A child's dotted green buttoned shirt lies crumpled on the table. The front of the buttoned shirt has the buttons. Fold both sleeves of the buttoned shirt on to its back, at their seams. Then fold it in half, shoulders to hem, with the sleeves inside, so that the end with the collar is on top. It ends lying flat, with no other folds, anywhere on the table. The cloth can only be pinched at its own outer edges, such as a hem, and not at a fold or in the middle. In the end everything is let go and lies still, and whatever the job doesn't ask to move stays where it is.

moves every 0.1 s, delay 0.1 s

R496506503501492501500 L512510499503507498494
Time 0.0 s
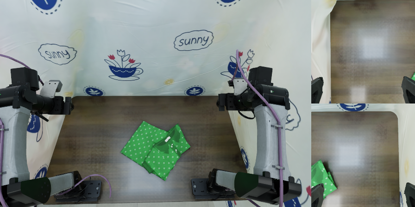C557 R581649346498588548600502502090 L406650340500589545600500500090

R492513505502484502500 L523519497506515497494
R487519507502477503492 L533526495508521495490
R484518508504473503492 L539521497512525494493
R482516510505471503491 L541518501515526494490
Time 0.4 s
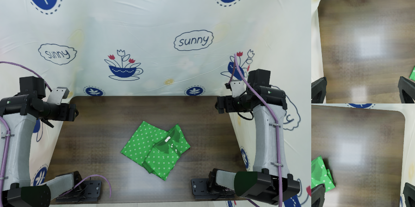C557 R580654346491588547599503513085 L411659338508589545599497489080

R481516511506470504495 L542518503515527494493
R481517512505469504493 L542518504515528493490
R481518511505469505495 L542517504516528493493
R480518510505469505493 L542518503516528493490
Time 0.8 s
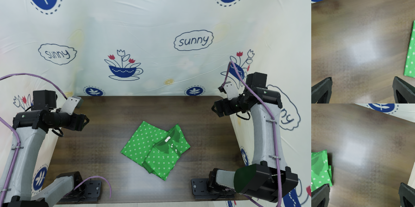C557 R576660349477586545592504539076 L422669336524584549594493465068

R480518508505469505495 L543517502516528492493
R479517508506469506493 L543516502516528492490
R480517507505469506495 L543515502516528492493
R480518506505469506493 L543515501517528492490
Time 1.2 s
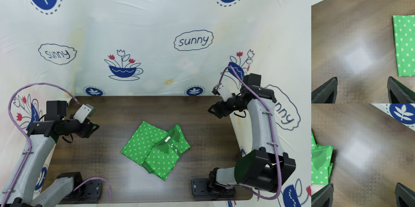C557 R572666352463584539578505562067 L433679335541578547581492443055

R480518505505469506495 L543515501517528491494
R480517504505469507493 L543515501517528491490
R479516504505469507495 L543514501517528491493
R479515504505470507493 L532506502513521493500
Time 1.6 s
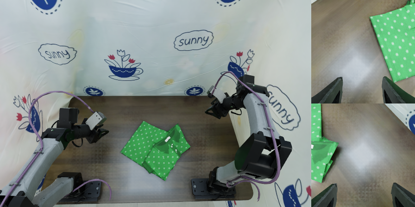C557 R569675355450582528555505583058 L446689334559570541561495421041

R478512503505470507495 L520497503511513494500
R477510503504469507493 L511489504509507495500
R478510502504469508495 L508491502506505496500
R482505498502478507500 L507494498503505497500
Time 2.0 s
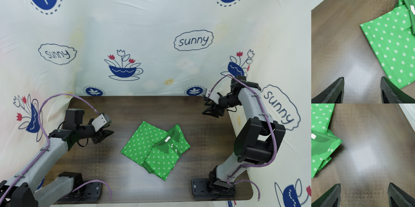C557 R565681358443580518533503594051 L450690335564565541555499417041

R483504495501480507495 L506495497502504497500
R483502494500481507495 L505497497501503497500
R482503496500481507500 L503498498
R485503494498486507500 L502499498
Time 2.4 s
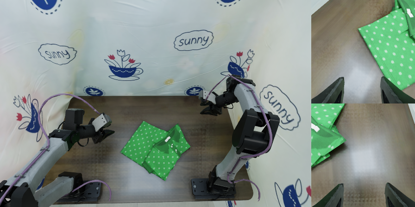C557 R563685360439579508512499599046 L451689335567563540552499415041

R486501492497488507495
R487499493497489507495
R486500494497488507500
R485501493496488506500
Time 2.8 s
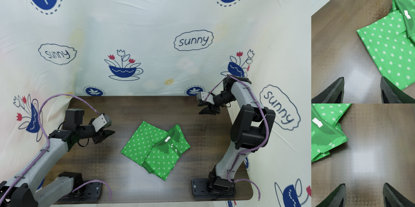C557 R562687361438579503502498600041 L452689334567562540552499414041

R486501493496488506500
R488499492496491506500
R490497491496494506500
R491496490495497505500
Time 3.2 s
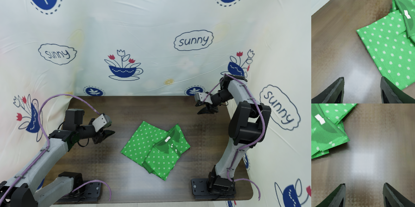C557 R560689362437578498492496600041 L452689334567562540552499414041

R491495490494498505500
R491495490494498505500
R491495491494499505500
R492495492495499505500
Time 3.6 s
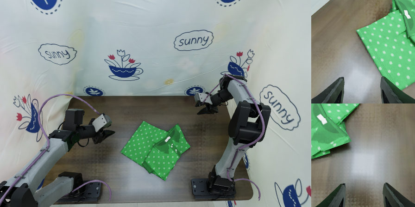C557 R559689361436577496490497599041 L452689334567562540552499414041

R494496493496500504500
R497497496497500502500
R499499498
hold
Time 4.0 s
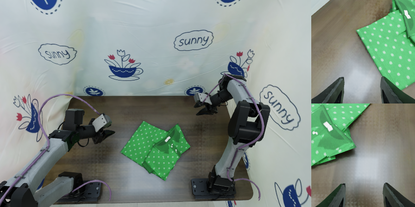C557 R558688359434575493490500600041 L452689334567562540552499414041

hold
hold
hold
R494503497502495497500 L512504493497496503500
R487506493503491494500 L524508486495491506500
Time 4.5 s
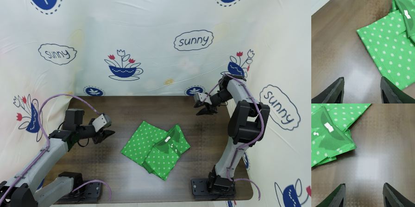C557 R557687359434575493490501599041 L453689334567563540552499414041

R483508490504488491500 L530510483493488507500
R484510488506486488500 L526511488492482508500
R487508489508486487500 L523512493491476509500
R490505491510486487500 L521512495492475510500
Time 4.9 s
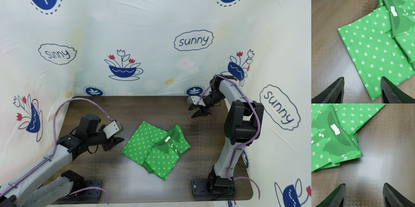C557 R550690356439578484477502597041 L465692325562569536552497415041

R490503492511486486494 L522512495492474510493
R490505492511486486494 L523509499494473509493
R490505492510486486500 L524504500496474508500
R490506492510486486500 L526503498496474508500
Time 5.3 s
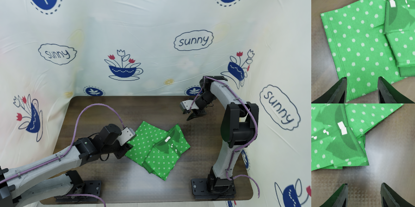C557 R543692352449584480462499593036 L475697317549579536564495423035

R491506493511486486500 L525505496495474509500
R492505494511487487500 L524506495495475509500
R492504495511487488500 L522507494495476509500
R494503497511489489500 L518507494495478509500
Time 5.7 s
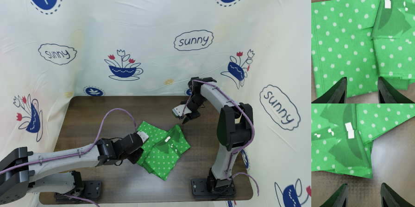C557 R536695348463590477447500585036 L488700312535586537577496436035

R496503498510490489500 L515506495496481508500
R498501499509492491500 L511506496497483508500
R500500501509494492500 L505505499498486507500
R500500501509494493494 L500503502500490506500
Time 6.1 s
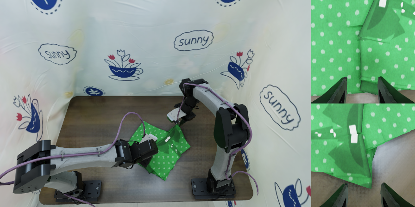C557 R533697346471593477439501579036 L495702308527589535584496446035

R499500501509494493494 L495502505501493506500
R499499500508494493500 L494501506502495505500
R499498501508494493500 L495500506503497505500
R500498501508494494500 L495501506503497505500
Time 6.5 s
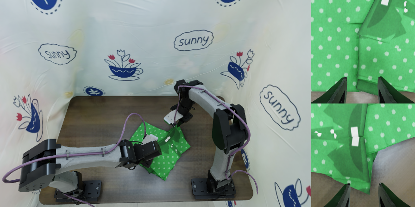C557 R530698344478595478433502574031 L495702308524591535587496451035

R499499502508495494500 L496500506503498504500
R499499502508495494500 L497500505502498504500
R501498504508497495500 L497500503502499502500
R504497505507498496500 L498500502
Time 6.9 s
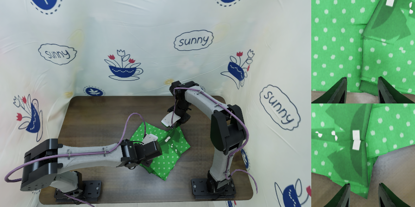C557 R528698343482596478429503570031 L494702309521590537588500452035

R506497506506500497500
R506497506506500498500
R506497506506500498500
R506497506506500498500
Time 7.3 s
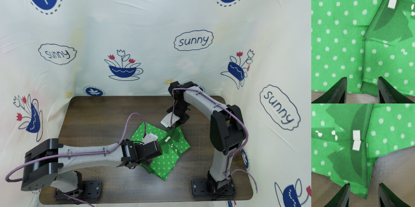C557 R528699343484596479428503569031 L494702309520590538588501453035

R505496505505501499500
R504496504503501499500
R502498502
hold
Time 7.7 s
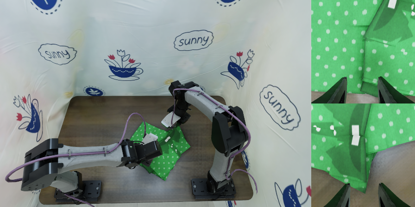C557 R529698344485598484428501569031 L494702309520590538588501453035

hold
hold
hold
hold
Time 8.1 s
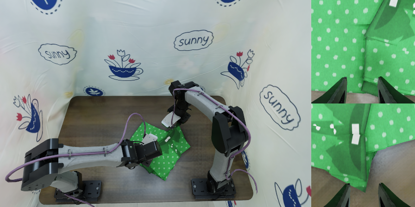C557 R529698344485598484428501569031 L493703309519590538588501453035

L502499500
R499511498 L505510502499502500500
R498519496500499500500 L508519503
R497521495 L508522503499503500500
R497520499 L507525502499503500500
R495517502 L507522502499503499500
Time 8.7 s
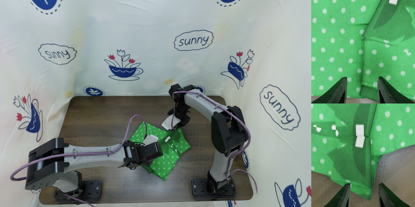C557 R530703342486597483428502569031 L494707309520590538587502451035

R495517502 L507519502499503499500
R496515501 L506516502
R496514500 L505514502
R497514500 L504513502
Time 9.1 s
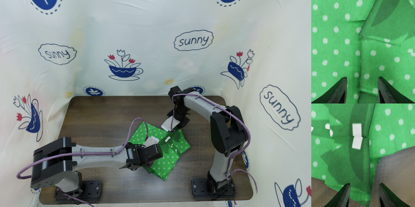C557 R529706343485598484428500569031 L496711310521590538586501450035

R497515499 L502514502
R497516499 L501515501
R498518499 L501515501
R498516498 L501513501
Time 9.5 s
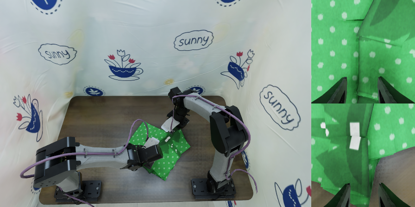C557 R529708343485598486428499569031 L496714310521590538586501449035

R498514498 L501509501
R498511498 L501507501
R498510498 L501506501
R499510497497500499500 L500506501
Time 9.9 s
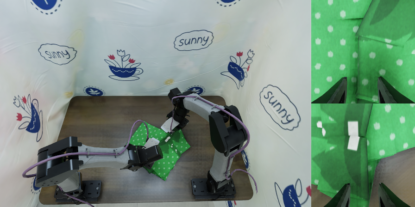C557 R529709343484598486428498569031 L496715310522590538586500449035

R499510497497500499500 L500506501
R499508497 L499506501
R499505498 L500503501
hold
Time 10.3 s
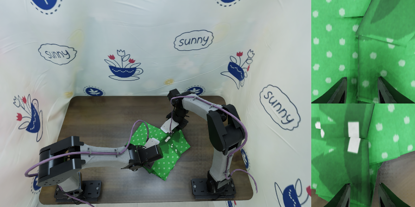C557 R529711343485598484428500569031 L496716310521590537586501449035

hold
hold
R500500499499500500470 L500500501500500500466
R500500499499500500470 L500500501500500500466
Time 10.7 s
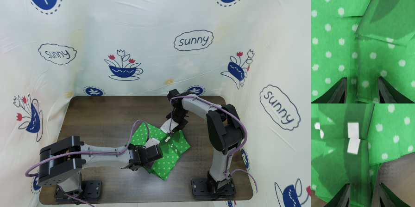C557 R529711343485598484428500569022 L496717310521591536586500449025

R500500499500500500488 L500500500501500500486
R500499500500500500490 L500500500501500500490
R500499500500500500490 L501500500501500500490
R500499500500500501490 L500500500500500500490
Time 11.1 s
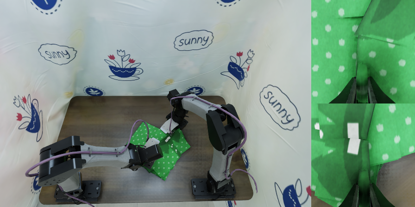C557 R529712343486598484428501569012 L496717310522591537586500449012

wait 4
R500491499504501506490 L499489501505502506490
R500483499509501511490 L498479502509505512490
R499474500514502516490 L497469504513507517490
R497466506518502520490 L496464505515508519490
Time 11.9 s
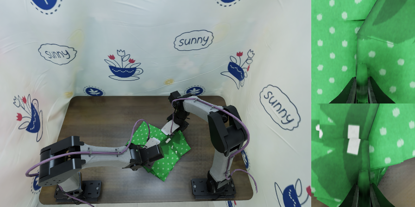C557 R530710340480597486429495571012 L497712310518590540584508446012

R494465509520502521490 L490464506516508522490
R493468509519501521490 L485465508516508524490
R492467508519501520490 L483463509517509524490
R492465509520502520490 L483460510518510524490
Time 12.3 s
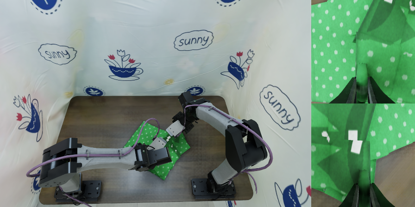C557 R530703339464593501434474571012 L498703311509586550577526442012

R492461509521503520490 L483456511519511523490
R492459510521504519490 L484453512520512522490
R492458511521505519490 L484451513520512521490
R492458511521505518490 L485447514520512520490
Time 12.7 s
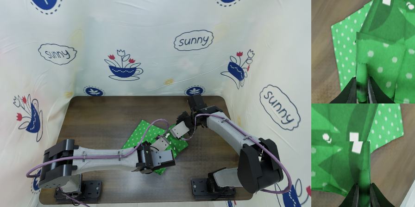C557 R530694338450585517443452567012 L496692313500578563564548440012

R493458510521506518490 L486443514521512519490
R493456511521507519490 L487439514521513518490
R492453514521508518490 L486435517521514516490
R492449517521509517490 L485431521521514514490
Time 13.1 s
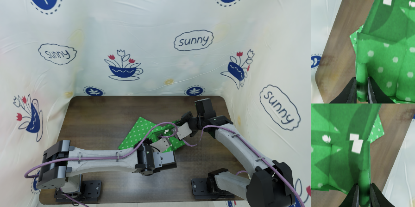C557 R529684338438570535457432559012 L494679317496565576543570443011

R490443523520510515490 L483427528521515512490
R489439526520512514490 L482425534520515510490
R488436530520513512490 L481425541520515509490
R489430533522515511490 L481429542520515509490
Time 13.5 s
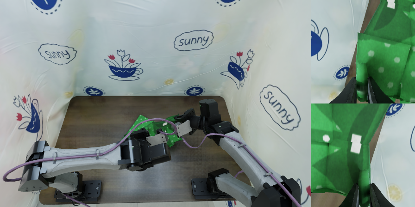C557 R526674342435558548469421554012 L489661326504552585527582449011

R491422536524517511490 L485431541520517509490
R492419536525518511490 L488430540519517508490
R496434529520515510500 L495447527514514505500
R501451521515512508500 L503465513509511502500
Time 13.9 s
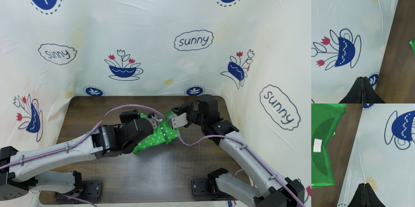C557 R522659349437546563480412544000 L482643339510538592514591461000

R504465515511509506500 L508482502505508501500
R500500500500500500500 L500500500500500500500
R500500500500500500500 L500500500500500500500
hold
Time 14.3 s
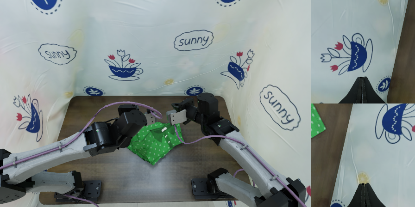C557 R523658350440546565482412545000 L483640340512536593509592463000

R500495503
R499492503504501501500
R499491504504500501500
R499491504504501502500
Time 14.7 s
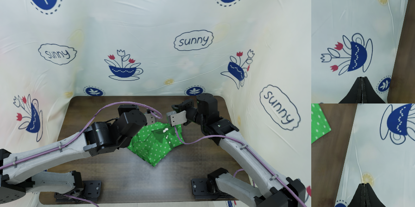C557 R523660349440548564481414547000 L483640340512536593509593463000

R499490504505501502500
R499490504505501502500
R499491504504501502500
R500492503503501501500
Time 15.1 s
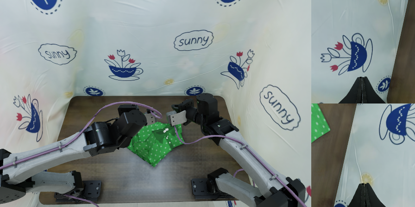C557 R523659349440547564481413546000 L483640340512536593509592463000

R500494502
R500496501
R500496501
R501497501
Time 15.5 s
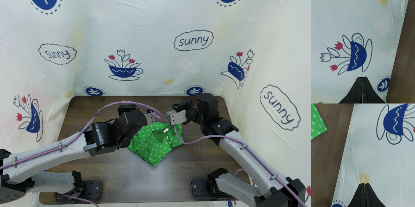C557 R522658350440546565482412544000 L483641340512536593510592463000

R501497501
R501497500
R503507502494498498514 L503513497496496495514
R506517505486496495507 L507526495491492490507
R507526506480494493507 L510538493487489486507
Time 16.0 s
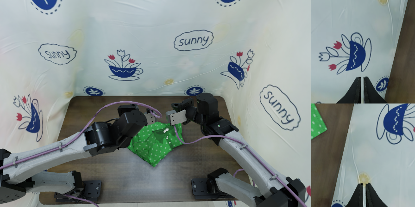C557 R523659351440548564481414547010 L483643339511538592514591460010

R508534504476493491500 L511542492485487484500
R507539498474491491506 L511538491485486481506
R507539495472490491500 L512535490486486479500
R508539494472490491507 L513534489485486478507
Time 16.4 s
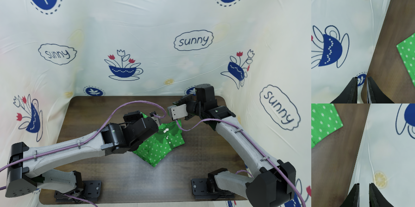C557 R526666355443563553474426562011 L486657338505549587527583451011

R508538492472490492505 L514535489485486478505
R509539490471489492507 L514537490484486478507
R509538490471489492505 L515537489484486479505
R509535489472490493507 L515536489485487480507
